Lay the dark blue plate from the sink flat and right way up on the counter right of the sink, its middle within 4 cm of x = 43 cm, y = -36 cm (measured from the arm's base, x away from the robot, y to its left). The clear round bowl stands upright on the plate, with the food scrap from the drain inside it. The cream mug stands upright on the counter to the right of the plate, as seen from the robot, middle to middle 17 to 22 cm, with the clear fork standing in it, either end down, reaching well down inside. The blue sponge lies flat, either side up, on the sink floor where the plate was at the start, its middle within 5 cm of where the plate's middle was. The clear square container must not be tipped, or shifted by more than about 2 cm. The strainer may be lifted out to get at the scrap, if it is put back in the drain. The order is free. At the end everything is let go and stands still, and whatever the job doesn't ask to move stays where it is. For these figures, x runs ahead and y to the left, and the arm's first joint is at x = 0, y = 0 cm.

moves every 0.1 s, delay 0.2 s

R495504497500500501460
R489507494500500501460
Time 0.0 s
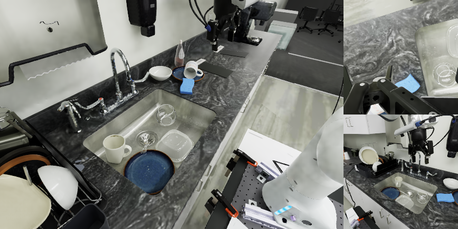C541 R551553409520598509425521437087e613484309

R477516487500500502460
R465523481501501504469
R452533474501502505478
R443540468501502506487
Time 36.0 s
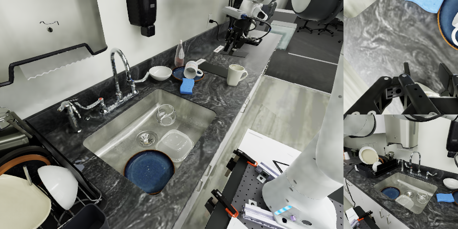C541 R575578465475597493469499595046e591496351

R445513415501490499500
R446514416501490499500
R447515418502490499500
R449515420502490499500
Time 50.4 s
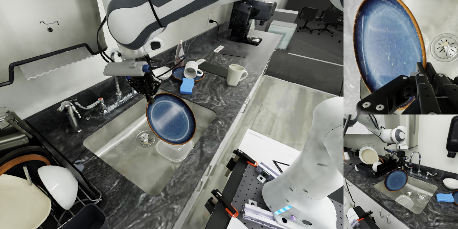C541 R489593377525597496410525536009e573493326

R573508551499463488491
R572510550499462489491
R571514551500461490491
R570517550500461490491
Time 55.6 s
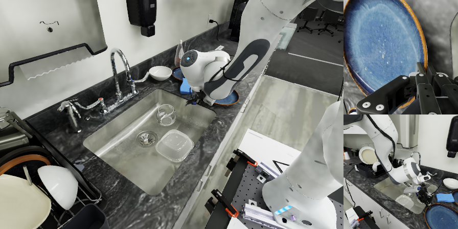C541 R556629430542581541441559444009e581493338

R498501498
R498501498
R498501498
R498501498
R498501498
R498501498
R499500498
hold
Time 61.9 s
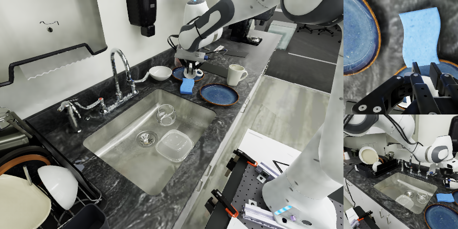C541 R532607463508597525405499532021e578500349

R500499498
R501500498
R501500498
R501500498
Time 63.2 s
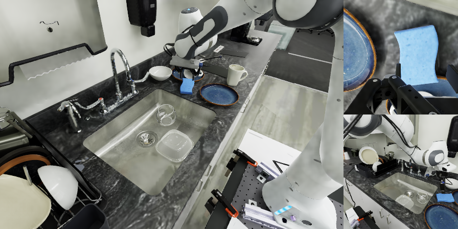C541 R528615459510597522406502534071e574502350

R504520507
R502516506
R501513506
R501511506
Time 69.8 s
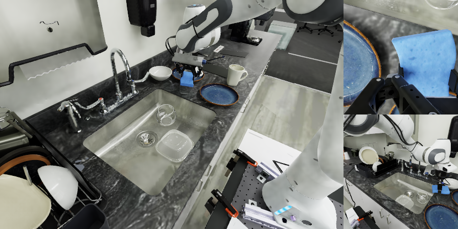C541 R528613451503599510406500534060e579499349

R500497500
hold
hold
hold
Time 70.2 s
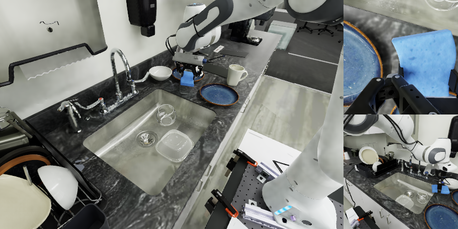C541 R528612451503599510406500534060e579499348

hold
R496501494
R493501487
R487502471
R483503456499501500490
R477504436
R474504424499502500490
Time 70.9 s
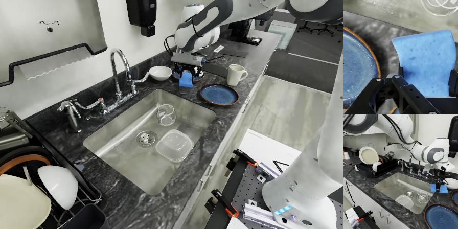C541 R525613446503600508406500533060e579498346

R473504416
R473505414500502501490
R474505414
R475505416501502501490
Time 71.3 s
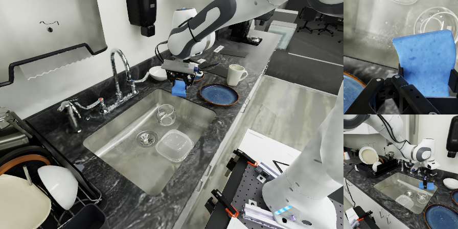C541 R514614422503600503406502533060e580494339

R475506418502503501490
R474506419502503502490
R474508420502503502490
R474511421501503502490
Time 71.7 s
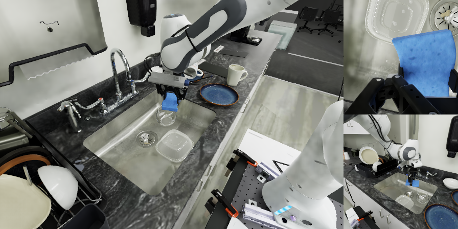C541 R503616395503600501406502534060e582491331

R474519423501503502490
R473527425501503503490
R474541431501503503490
R475554437501503503490
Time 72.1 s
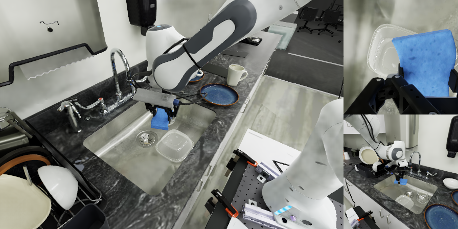C541 R494620370503600499406503534060e581490325

R479571452501503502490
R483584464501503501490
R486590475501503501490
R487591481501503501490
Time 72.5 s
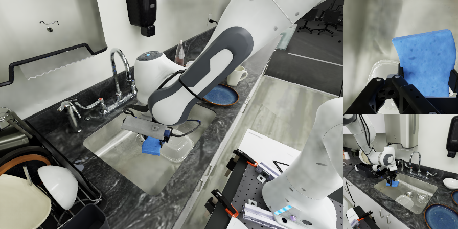C541 R489632353501600499406501534060e574493324

R488578488
R487566492
R487548498502501501490
R488536501503501502490
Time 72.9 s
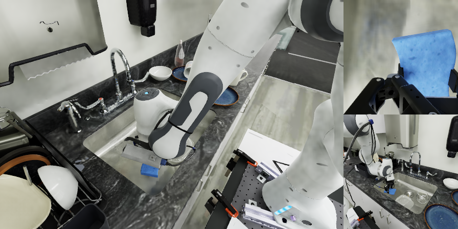C541 R488659345502600498406502535060e558503327

R490522504503501502490
R492513504503501502490
R494508504503501501490
R495506504503501501490
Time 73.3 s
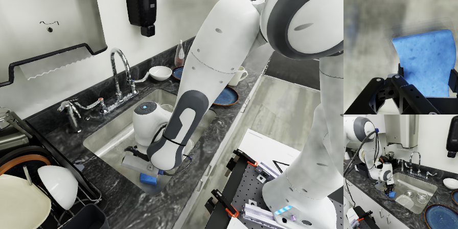C541 R486666344501600497406502535060e552509329

R496506504503501501490
R497506504503501501490
R497506504503501501490
R497506504503501501490
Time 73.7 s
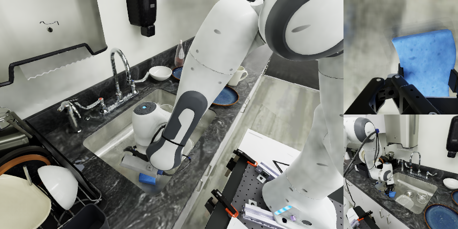C541 R485666344501600497406502535060e552509329

R497506504503501501490
R498506504503501501490
R498506504
R499506503
R499504503
R498503503
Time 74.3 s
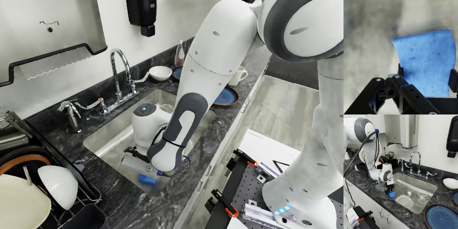C541 R485667344501600499407501536060e551510329

R498503503
R499502503
R499503503
R499503502
R499503502
R499503502
R499503503
R499503503
R499502502
R499502502
R499501502
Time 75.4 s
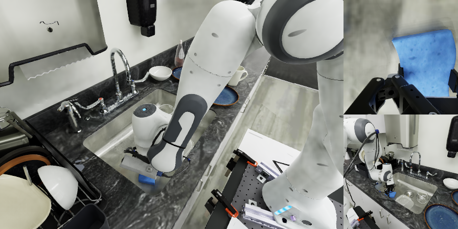C541 R485667345500600500407500536060e551510328

R500502502
R500502502
R500502502
R500501501
R500501501
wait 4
R500501501500500500518
R500501501500500500518
R500500501500500500518
R500500500500500500512
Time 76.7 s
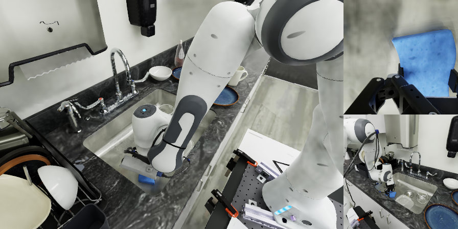C541 R485667345500600500407500536065e551510328

hold
hold
hold
hold
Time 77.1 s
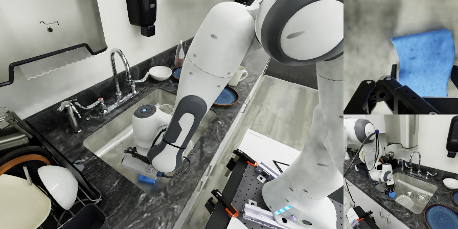C541 R485667345500600500407500536077e551510328

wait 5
R500494500
R500488500
R500473500
R501460500
R503452506499501499500
R506449511498502499500
R509456526496505499500
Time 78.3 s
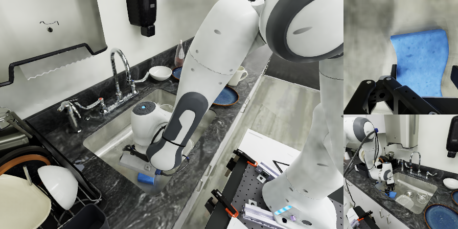C541 R482662346499600501407498536077e553507328

R511464538495507500500
R510472554493508501500
R507476564491509502500
R500487568489508503500
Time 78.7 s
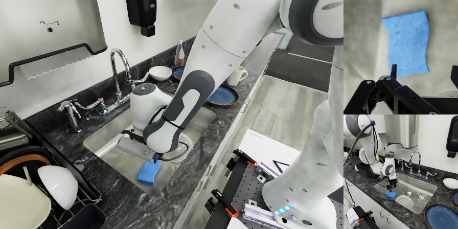C541 R483651357497600500410498543077e560503330

R495496568487507505500
R488514562485506506500
R482530557484504506500
R480537547485503506500
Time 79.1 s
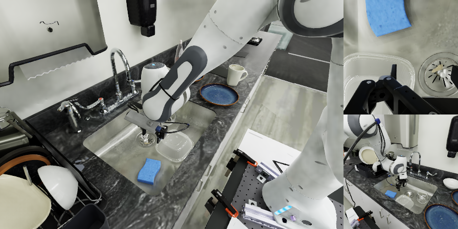C541 R484648381492599493415497553077e562505340

R478538539486502506500
R479530526489500505500
R480520517490500505500
R483509506492499504500
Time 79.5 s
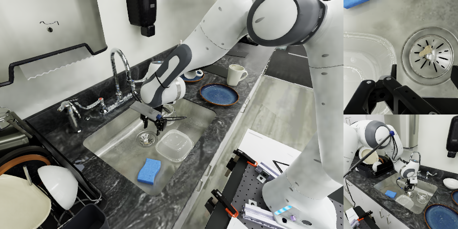C541 R482659396488598484418500557077e559515352

R487501499494499504500
R491497496495498503500
R493496494495498503500
R495496493495498502500
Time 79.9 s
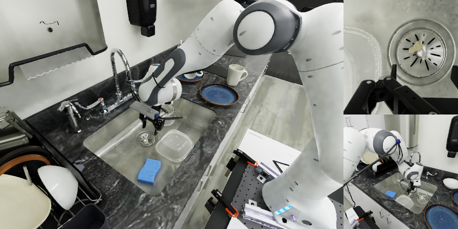C541 R479662399487597482418500558077e557521357

R496497493495498502500
R497497494495498502500
R497498494495498502500
R497498494495498502500
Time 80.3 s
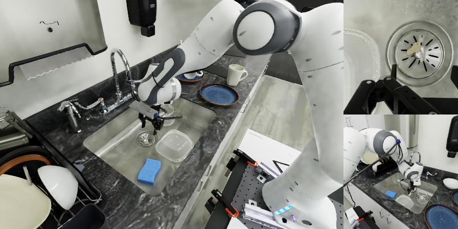C541 R478661399486597481418499557077e557521357

R497498494495498502500
R497498494495498502500
R497497494495498502500
R498498496496499502500
R499498498
R499499498
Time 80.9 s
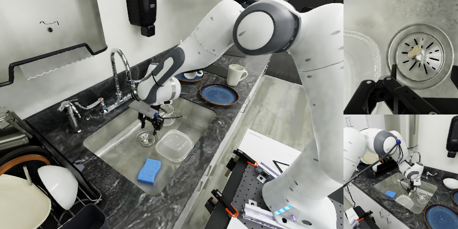C541 R478661398486597479417500556077e558521357

R499499497
R499499497
R499499497
R499499498
R499499498
R500500498
hold
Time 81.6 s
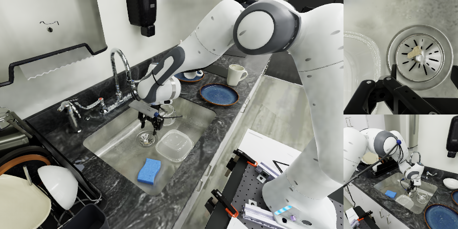C541 R478661398485596478417500556077e558521358

R500500499499500501460
R500500499499500501460
R500499499499500501460
R500499499500500500460
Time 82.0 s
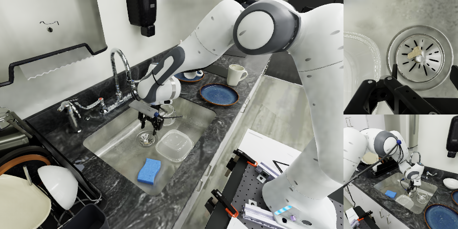C541 R478661398485596478417500556070e558521358

R500499499500500500468
R500499499500500500477
R500499499500500500486
hold
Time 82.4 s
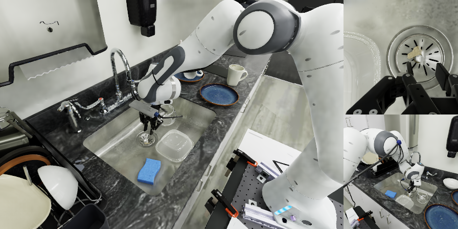C541 R478661398485596477417500556029e558521358

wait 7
R499505499
R498510498
R497520497
R495527497
R494527499
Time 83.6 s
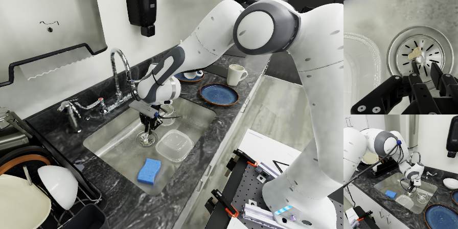C541 R478662397485596477417501556024e557522358

R492526501
R491523502
R491520503
R491517503
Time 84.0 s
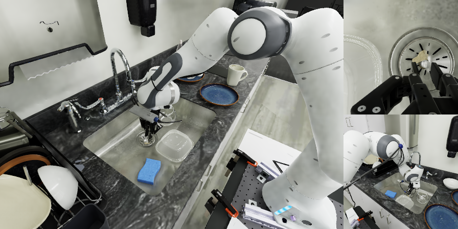C541 R478669396486596476417502556024e556526359

R492514503
R493513503
R493513502
R493514502
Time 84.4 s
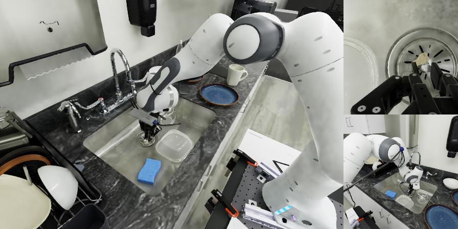C541 R477672395486596476417502556024e554528360

R494514502
R495512502
R495510502
R496508502
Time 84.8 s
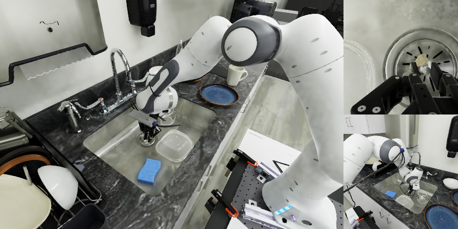C541 R476674395486596476417502556024e554529360

R496506503
R496505503
R496505503
R496505503
R496505503
R497505502
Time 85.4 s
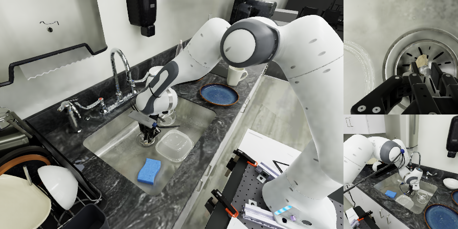C541 R476675395486596476417502556024e553530361

R498504502
R499502501
hold
hold
